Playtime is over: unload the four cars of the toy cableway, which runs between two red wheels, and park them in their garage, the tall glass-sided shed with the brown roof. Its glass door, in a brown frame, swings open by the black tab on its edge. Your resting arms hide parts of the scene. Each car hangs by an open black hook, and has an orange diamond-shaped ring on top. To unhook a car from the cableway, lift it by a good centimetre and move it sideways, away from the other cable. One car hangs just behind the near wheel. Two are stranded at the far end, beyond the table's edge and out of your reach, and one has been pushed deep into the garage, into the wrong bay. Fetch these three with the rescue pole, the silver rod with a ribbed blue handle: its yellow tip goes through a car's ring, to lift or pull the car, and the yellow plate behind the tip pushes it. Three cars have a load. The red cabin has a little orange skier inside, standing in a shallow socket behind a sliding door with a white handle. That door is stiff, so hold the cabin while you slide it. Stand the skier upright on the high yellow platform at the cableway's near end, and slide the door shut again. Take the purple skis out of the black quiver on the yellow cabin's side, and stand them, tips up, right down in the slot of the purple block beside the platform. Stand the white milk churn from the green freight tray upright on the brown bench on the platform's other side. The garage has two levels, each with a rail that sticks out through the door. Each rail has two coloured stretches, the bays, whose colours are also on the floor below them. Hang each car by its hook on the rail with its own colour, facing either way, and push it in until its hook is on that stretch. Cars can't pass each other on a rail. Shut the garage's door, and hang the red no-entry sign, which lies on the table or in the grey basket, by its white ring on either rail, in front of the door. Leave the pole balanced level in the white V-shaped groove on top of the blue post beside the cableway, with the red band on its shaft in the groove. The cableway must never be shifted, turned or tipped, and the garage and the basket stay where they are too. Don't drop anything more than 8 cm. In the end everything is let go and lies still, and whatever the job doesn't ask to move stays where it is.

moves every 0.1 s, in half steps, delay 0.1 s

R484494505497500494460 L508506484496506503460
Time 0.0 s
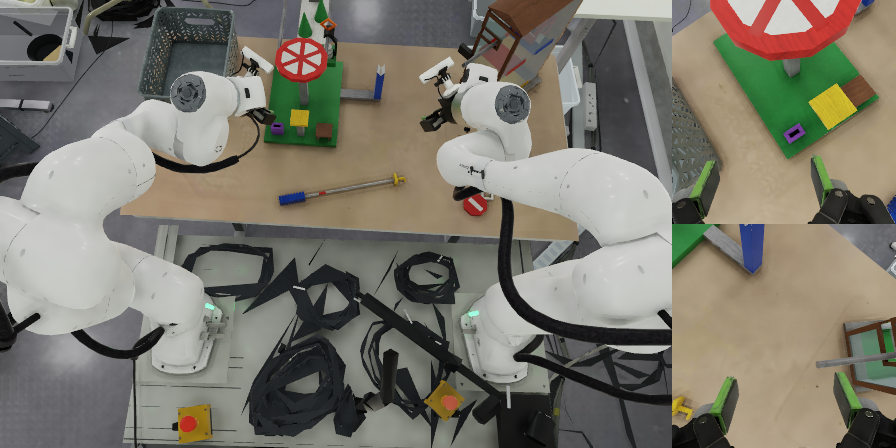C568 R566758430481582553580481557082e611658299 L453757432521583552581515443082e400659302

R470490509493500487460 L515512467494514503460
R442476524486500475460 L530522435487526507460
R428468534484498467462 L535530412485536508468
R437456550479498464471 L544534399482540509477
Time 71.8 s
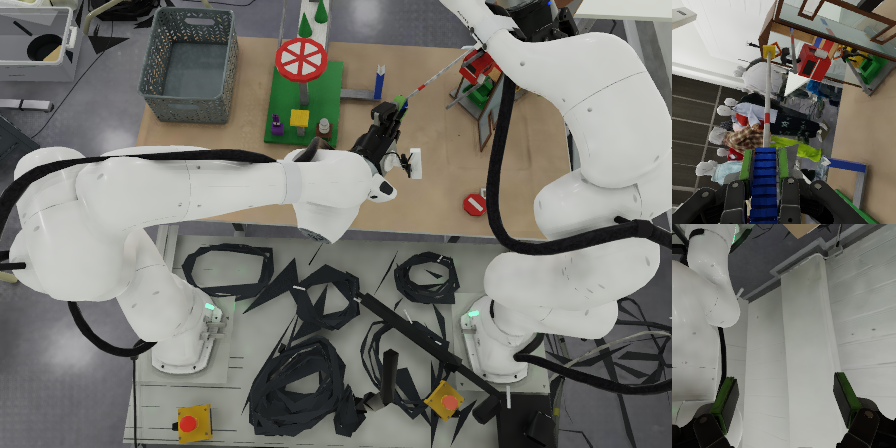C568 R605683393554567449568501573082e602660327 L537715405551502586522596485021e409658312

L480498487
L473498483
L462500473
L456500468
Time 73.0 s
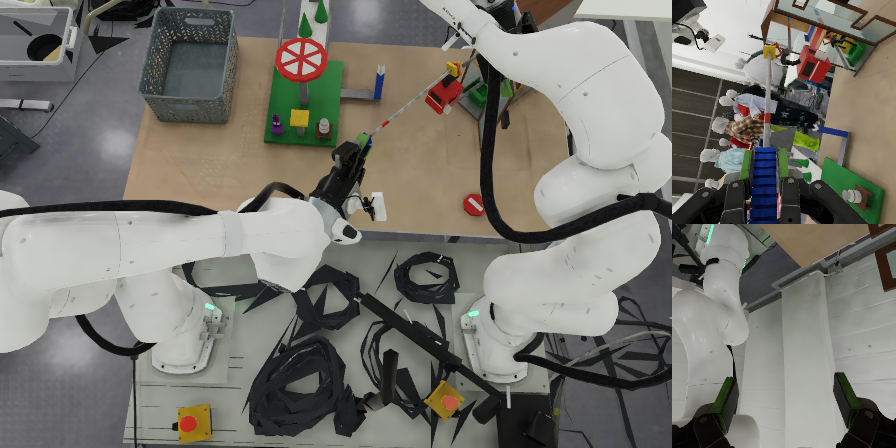C568 R589694399552571452565504576082e602664337 L518717380547502588523596486021e387662297

R397570545498498499500 L524528420499486502490
R401572545498500490500 L530528426500484500490
R422588540499500486500 L530524439497486501490
R439600538499500488500 L524518450497490501490
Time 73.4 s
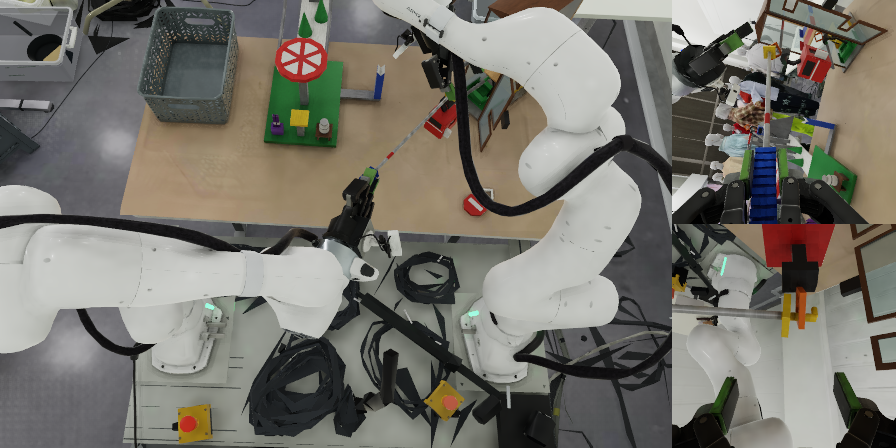C568 R568710408554569452564503577082e598673354 L522722364539502592524596488021e394660297

R463612532 L516510470499494502490
R470618531 L510508476499494502490
R480594521e489514512 L507506488
R485564515e486510506 L505502496
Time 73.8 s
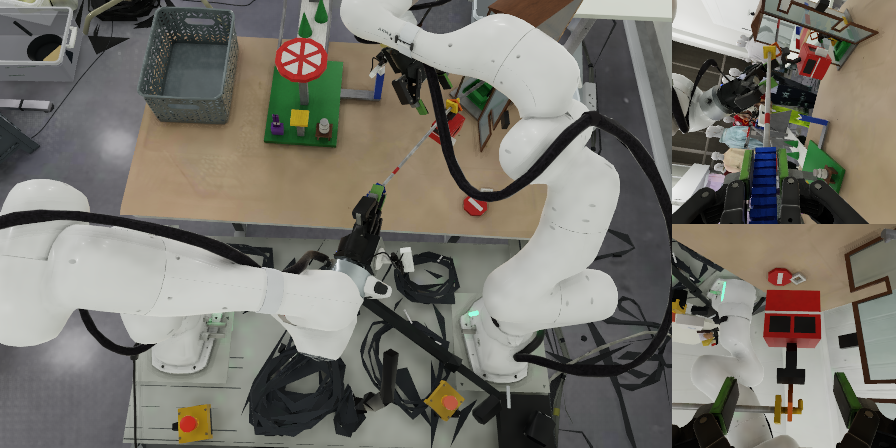C568 R560733415557567451564502577082e593682364 L525725358534503594524596488021e401659299

R490522506
R497504501
hold
hold
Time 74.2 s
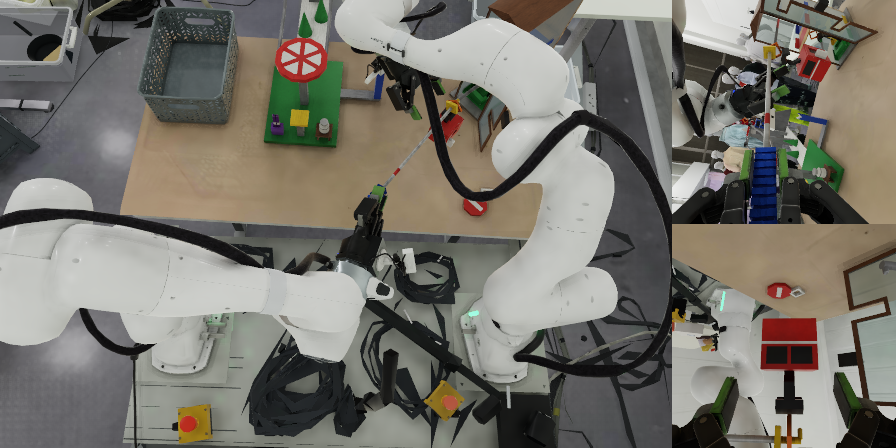C568 R559738416557567452564501577082e592683365 L525725358534503594524596488021e401659299

hold
hold
hold
hold
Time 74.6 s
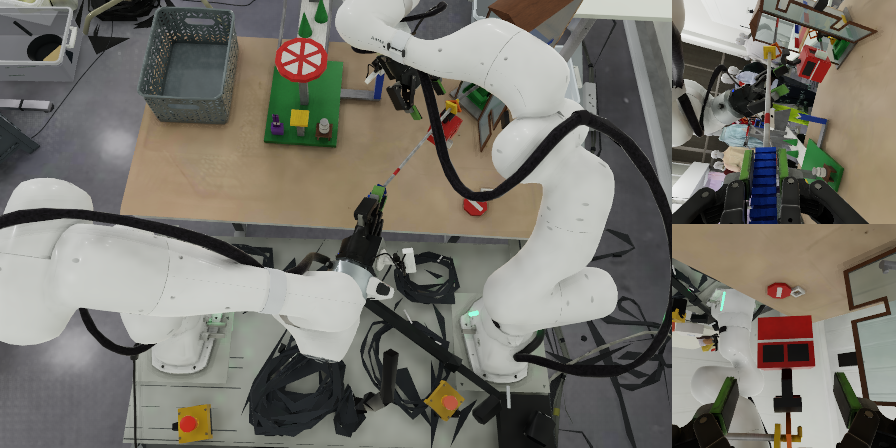C568 R558738416557567452564501577082e592683364 L525725358534503594524596488021e401659299

hold
hold
hold
hold
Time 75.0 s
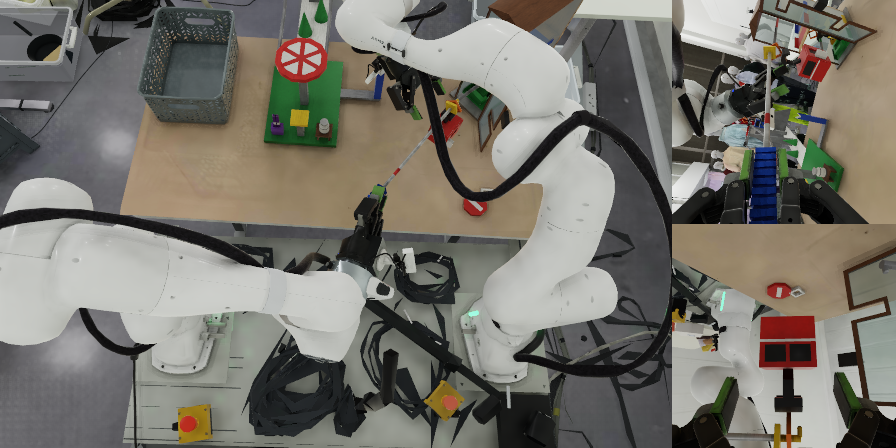C568 R559738416557567452564501577082e592683364 L525725358534503594524596488021e401659300

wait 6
R506508497503500499500
R513516493505498498500
R524530485505498498500
R528538481504498500500
